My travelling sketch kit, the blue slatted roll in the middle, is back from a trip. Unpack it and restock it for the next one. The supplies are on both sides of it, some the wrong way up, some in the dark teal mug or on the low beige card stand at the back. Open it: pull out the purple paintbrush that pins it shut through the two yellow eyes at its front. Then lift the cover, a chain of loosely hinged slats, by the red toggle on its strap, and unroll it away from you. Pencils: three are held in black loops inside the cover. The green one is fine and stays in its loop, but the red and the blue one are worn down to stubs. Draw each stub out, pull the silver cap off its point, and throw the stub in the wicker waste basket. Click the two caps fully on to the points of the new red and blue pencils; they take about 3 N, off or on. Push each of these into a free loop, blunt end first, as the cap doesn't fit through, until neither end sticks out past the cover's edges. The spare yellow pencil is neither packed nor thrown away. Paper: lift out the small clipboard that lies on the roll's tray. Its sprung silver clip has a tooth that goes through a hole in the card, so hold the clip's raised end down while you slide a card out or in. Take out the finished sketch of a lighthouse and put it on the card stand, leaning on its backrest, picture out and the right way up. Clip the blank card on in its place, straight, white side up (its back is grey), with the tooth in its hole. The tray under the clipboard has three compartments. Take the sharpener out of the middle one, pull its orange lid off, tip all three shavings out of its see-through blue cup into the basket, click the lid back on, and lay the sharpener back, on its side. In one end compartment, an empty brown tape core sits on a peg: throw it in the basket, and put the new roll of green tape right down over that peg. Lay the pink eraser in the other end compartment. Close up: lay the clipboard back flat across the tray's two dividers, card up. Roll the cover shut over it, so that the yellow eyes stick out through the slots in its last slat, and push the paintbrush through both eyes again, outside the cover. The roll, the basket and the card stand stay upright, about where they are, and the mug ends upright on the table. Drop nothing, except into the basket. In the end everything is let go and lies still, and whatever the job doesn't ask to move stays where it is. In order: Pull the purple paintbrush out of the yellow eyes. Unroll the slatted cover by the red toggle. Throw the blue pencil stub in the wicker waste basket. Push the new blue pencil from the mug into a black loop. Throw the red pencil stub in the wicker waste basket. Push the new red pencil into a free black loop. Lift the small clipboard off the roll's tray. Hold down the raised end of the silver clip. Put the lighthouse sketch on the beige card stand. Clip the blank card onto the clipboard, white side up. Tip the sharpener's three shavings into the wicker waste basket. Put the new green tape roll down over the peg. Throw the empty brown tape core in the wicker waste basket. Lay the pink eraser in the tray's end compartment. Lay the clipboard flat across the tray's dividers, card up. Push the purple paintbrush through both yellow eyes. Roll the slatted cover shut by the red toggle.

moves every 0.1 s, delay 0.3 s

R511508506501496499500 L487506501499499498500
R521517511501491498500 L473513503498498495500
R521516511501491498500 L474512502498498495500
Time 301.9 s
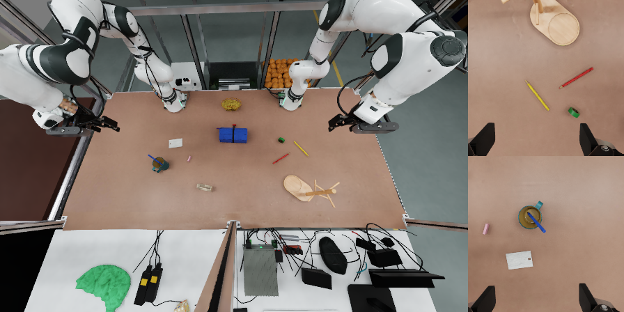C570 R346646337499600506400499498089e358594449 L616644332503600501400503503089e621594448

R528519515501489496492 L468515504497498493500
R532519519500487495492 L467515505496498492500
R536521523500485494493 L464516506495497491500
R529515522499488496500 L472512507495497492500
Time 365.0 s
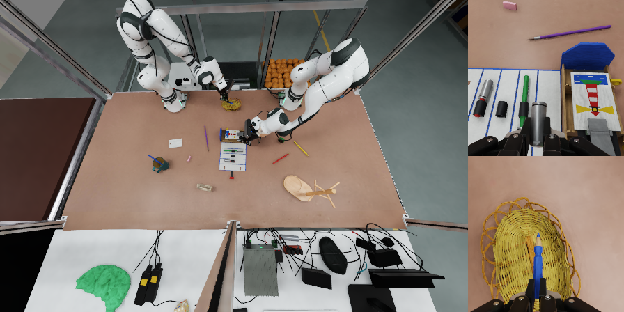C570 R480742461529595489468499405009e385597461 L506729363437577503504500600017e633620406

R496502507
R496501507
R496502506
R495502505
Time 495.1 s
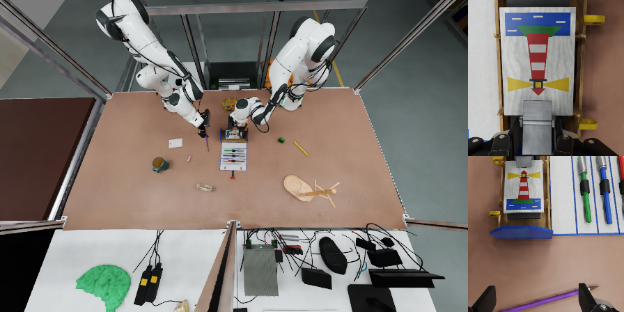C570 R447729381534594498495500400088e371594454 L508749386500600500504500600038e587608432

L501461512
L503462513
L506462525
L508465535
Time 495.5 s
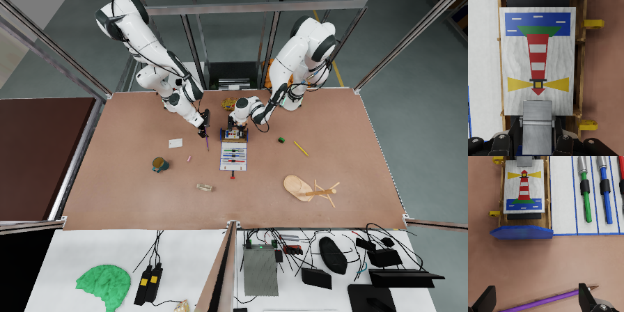C570 R447729381534594498495500400088e371594454 L507746385499600499504501600038e588607434

L509466543
L509474537
L509483541
L508492546501498498490
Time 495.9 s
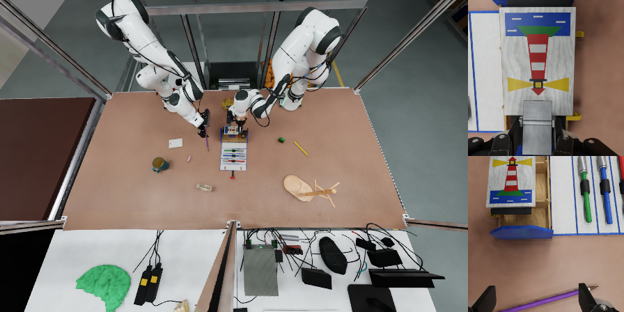C570 R447729381534594498495500400088e371594454 L506736391499600499506501600038e592602439

L507498553502497498490
L505499545502497499490
L505506543501497500490
L505512540
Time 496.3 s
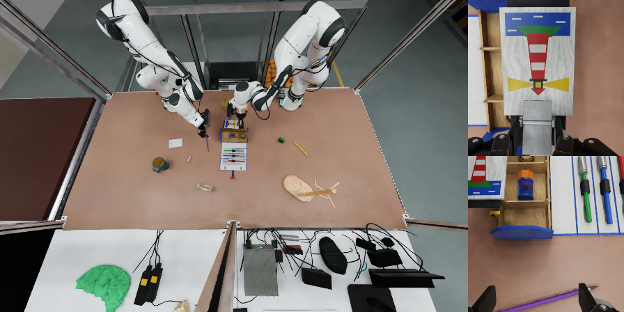C570 R447729381534594498495500400088e371594454 L507732400500600499507501600038e596599445

L504519543501497501490
L504516534
L501523528
L498531521499497501490
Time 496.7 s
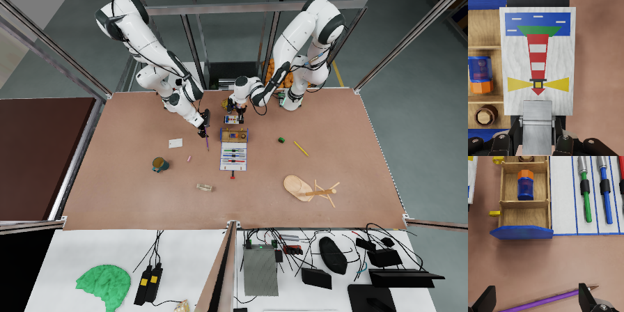C570 R447729381534594498495500400088e371594454 L508736414501600500506500600038e596599448

L496532516499497501490
L495540514
L496545511
L497541506
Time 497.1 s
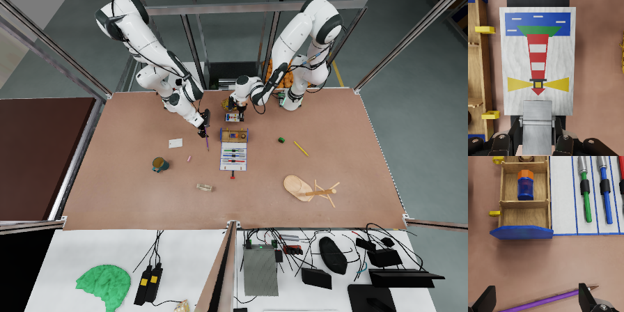C570 R447729381534594498495500400088e371594454 L508743421499600499505501600038e593600448

L499536504
L500526502500500499490
L500518502e489509489
L499510500
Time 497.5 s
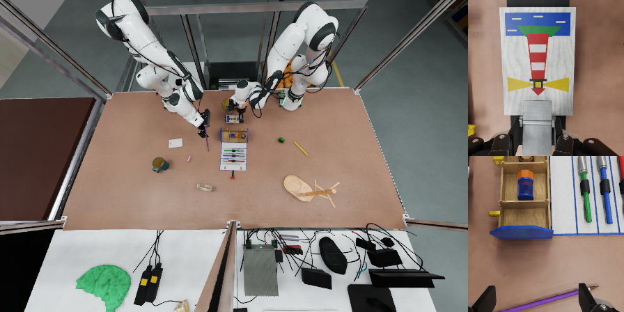C570 R447729381534594498495500400088e371594454 L508754424499600500504500600038e588603443

L497505499
L496502499
L496502500
L496502500500498500516
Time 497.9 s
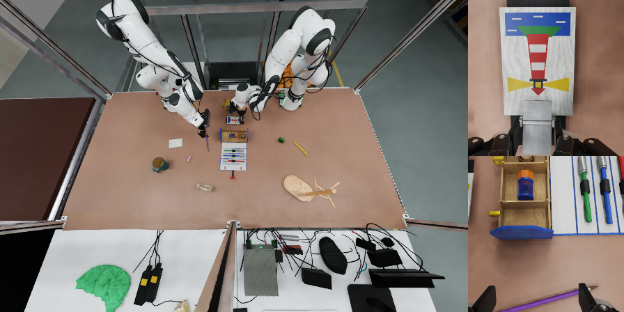C570 R447729381534594498495500400088e371594454 L509758424500600500506500600038e585605441

L496502500500498500516
L496502500500499500516
L496502500500499500511
L498503500
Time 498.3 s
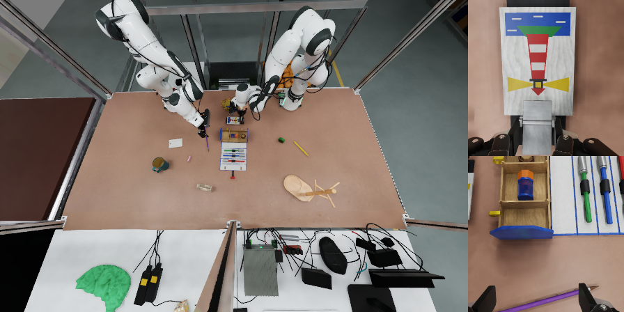C570 R447729381534594498495500400088e371594454 L509758424500600500505500600043e585605441

L499503500
L500502500
hold
hold
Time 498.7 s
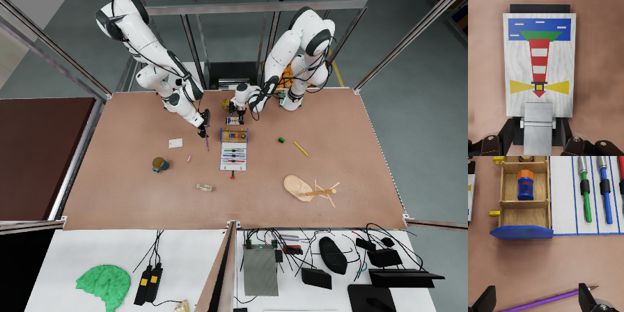C570 R447729381534594498495500400088e371594454 L508758424500600500504500600054e585606440

hold
hold
L501487500
L501474500
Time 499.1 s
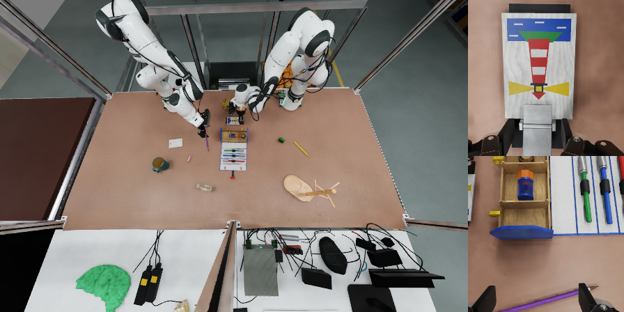C570 R447729381534594498495500400088e371594454 L508758424500600500504500600054e585606440

L502473500501495500500
L506474500501490500500
L508480501502484501490
L510486503503479501490
L512491506504475501485
L513493506504474502494
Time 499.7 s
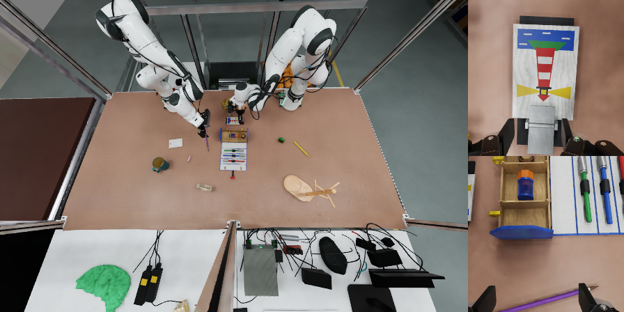C570 R447729381534594498495500400088e371594454 L506753423498600500497500600053e587604441

L513493506503473502489
L512492504503473503494
L512491503502473504489
L512491502502473504494
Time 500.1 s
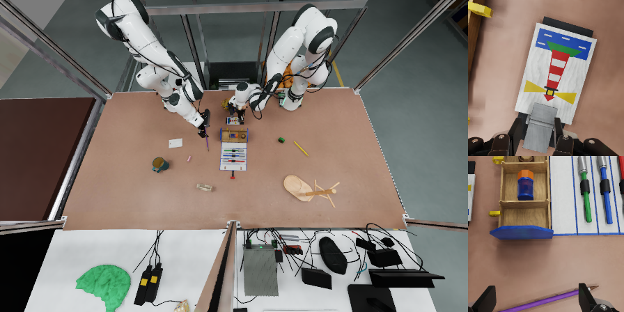C570 R447729381534594498495500400088e371594454 L507753423497600503475497597038e588604442

R508495510 L513491501502473503488
R516490521500500502500 L513491501502473503494
R524487532500500503500 L512491501502476503488
R528485539500500504500 L511491502502478503494
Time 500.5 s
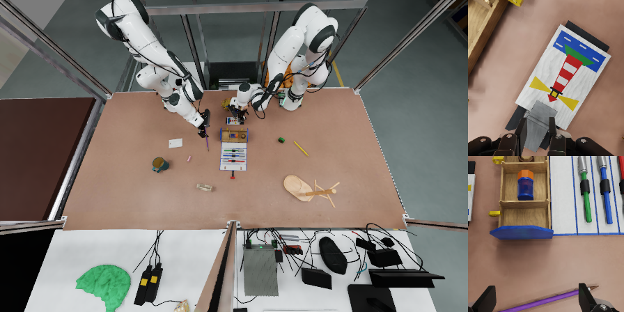C570 R447729381534594498496500400088e371594455 L507753424493600505448492585027e589603442

R528485542500500504500 L511491502501480503495
R518491532 L510492502500486502500
R517498532 L510492502500486502494
R518504533499501502500 L509491503501485502494
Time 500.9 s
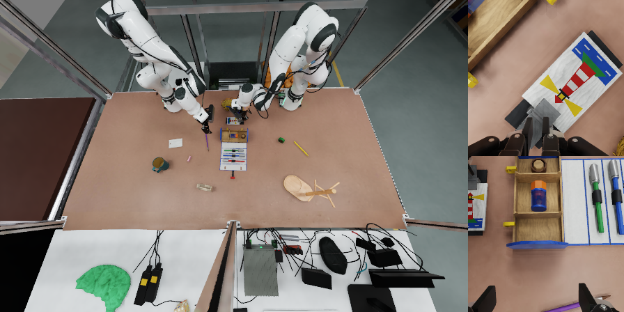C570 R456725390531595499496500400088e370593458 L508753424490599505431489571015e590602443

R521508539499501503500 L509491503501482502494
R516508531 L510491502500487502500
R518514531 L510491502500486502495
R519520529 L510491502501485502495
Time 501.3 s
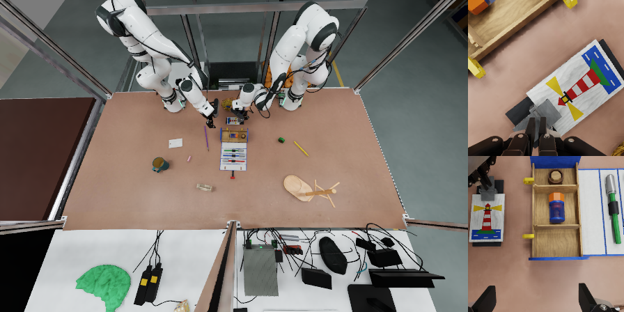C570 R462724399528596499496500400088e369593461 L508753424488599505422487561009e590602444

R523526532499501501500 L510491502501483503495
R519524525 L510492502500487502500
R521531524 L510492502500486502500
R522537523 L510492503501485502500
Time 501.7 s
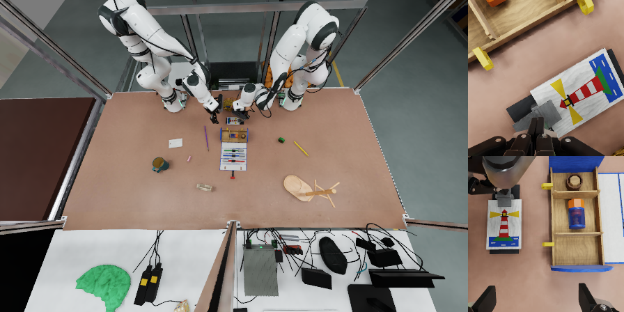C570 R467725408527596499496500400088e371593462 L508752424486599505414485549004e590602444

R524541524 L510491502501484502490
R521537520 L510491502500487502496
R520535519 L510491502500488502496
R519530515 L510491502500489502500
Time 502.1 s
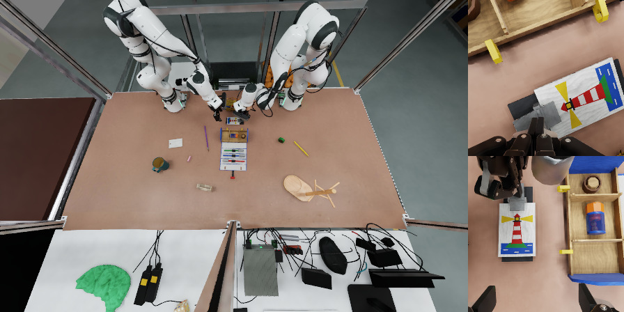C570 R471731416526596499495500400088e376594460 L509753424484599505409483538004e590601445

R519527514 L510491502500489502500
R519524513500500500500 L510491501499491501500
R518522512 L510491501499492501500
R517520510 L509491501499493501500
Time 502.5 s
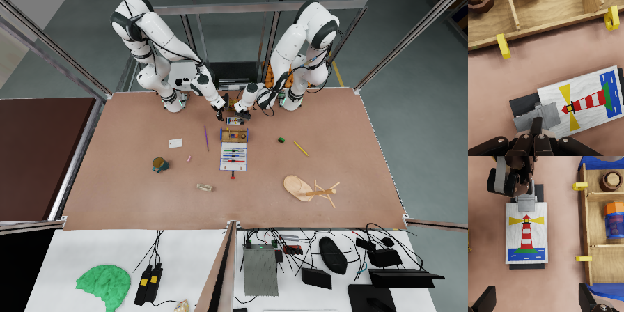C570 R474738421526597499495500400088e381596457 L509752424483598504406482528000e591601445

R516519508 L509491502499494501500
R515519508 L509492502499494502500
R515519508 L510492502499494502500
R514518508 L510492501499495501500
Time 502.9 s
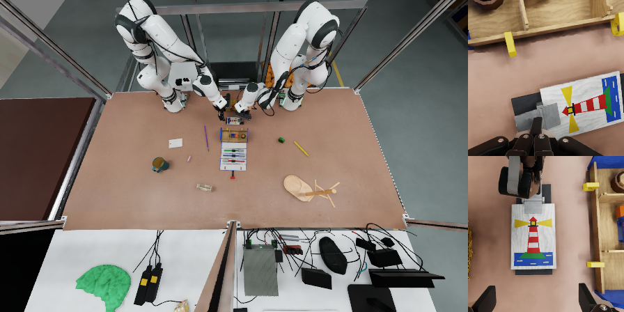C570 R476741423525597499496500400088e385597456 L509752424482598504404482523000e591601446

R513516506 L511492501500488502500
R512514504 L510491501501481502500
R511513503 L510491502501484502500
R510512502 L511491502500490502500
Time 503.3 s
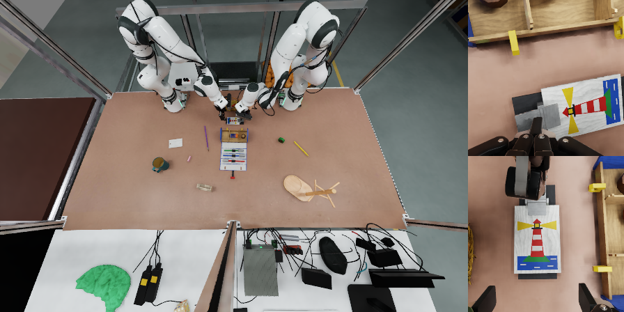C570 R477743425525597499496501400088e386598455 L509752424482598503403481518000e591601446

R509512502 L510491502499494501500
R509512502 L510491501499496501500
R508512502 L509491501499497501500
R506509501 L509491501
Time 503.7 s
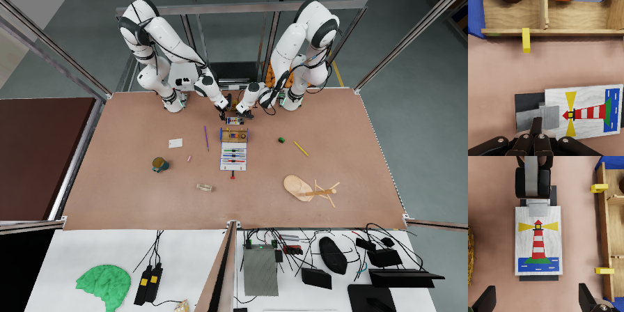C570 R478743425525597499496500400088e388598455 L509752424480598503402480506000e591601447

R503505499 L509492501
R501501498 L507494501
R499497498 L504496500
R499496500
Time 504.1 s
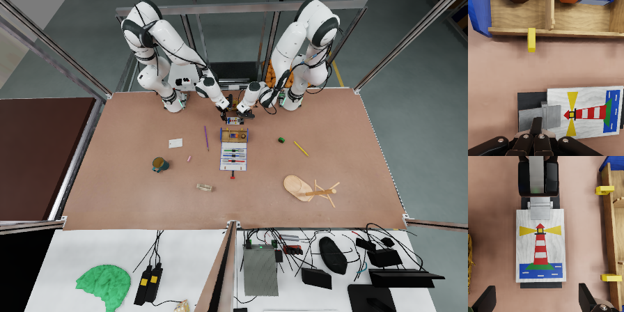C570 R480746426526597499496500400088e390600454 L510751424480598502402480504000e592600448

R498496501 L499501499
R497496501 L498503499
R497496501 L498503499
R497496501 L498503499
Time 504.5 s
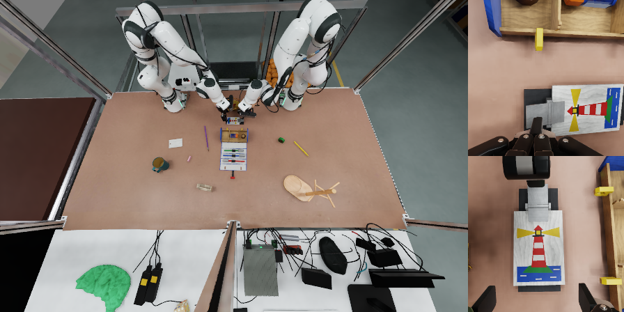C570 R481747425526597499495500400088e392600453 L512749424479598501402479503000e594599451

R497496501 L498503500
R497496501 L498503500
R497497501 L498503500
R497497501 L498503500
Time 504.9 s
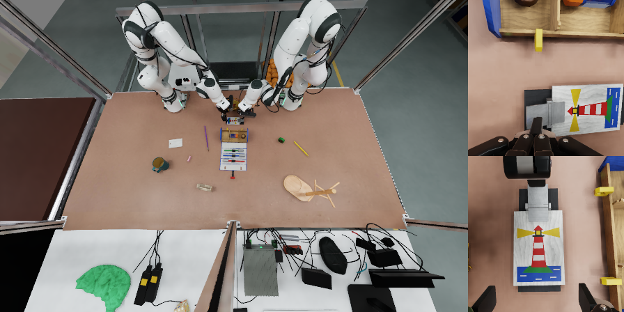C570 R481747425526597499495500400088e392600453 L512749424479598501402479504000e594599451

R497498502 L498503500
R496499502 L498503499
R496500502 L497502499
R496501502 L497501499
R497501502 L497500498
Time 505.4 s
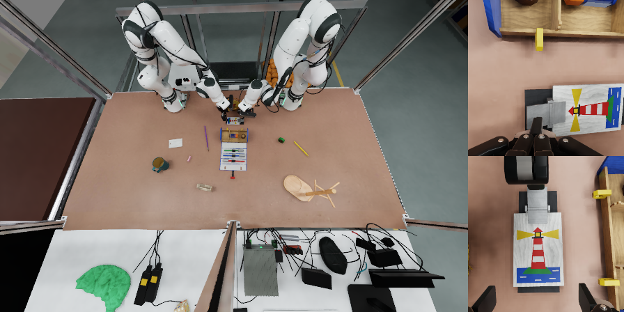C570 R481746425526596499495500400088e391600453 L512750424480598501402480504000e594599450

L498500499
hold
hold
hold
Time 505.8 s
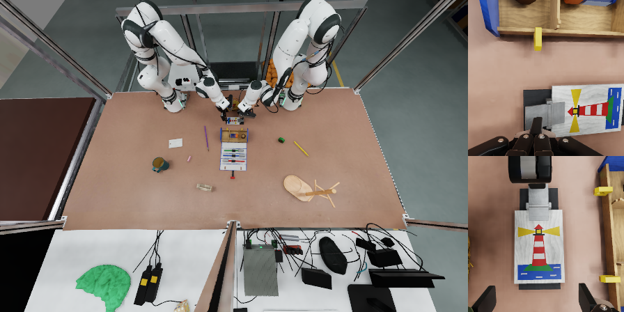C570 R480746426526597499496500400088e391600454 L512750424479598501402479504000e593599450

hold
R507510498 L500503500
R513520497500500499500 L499506500
R514520497 L499506500
R515529497 L499507500
R516534497 L499507500
R517534497 L499506499
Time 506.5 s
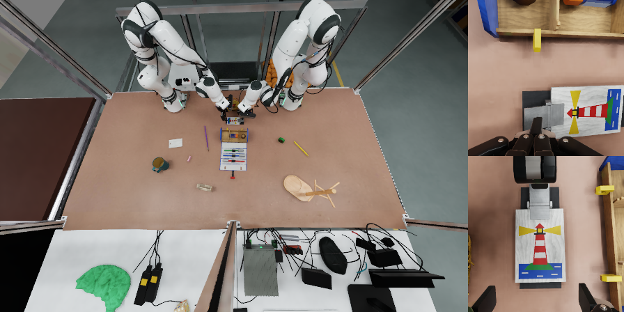C570 R480747426525597499496500400088e391600453 L511751424479598501402479504000e592600449

R518534497 L499506499
R518531497 L500507499
R517526497 L500506499
R517523497 L500507499
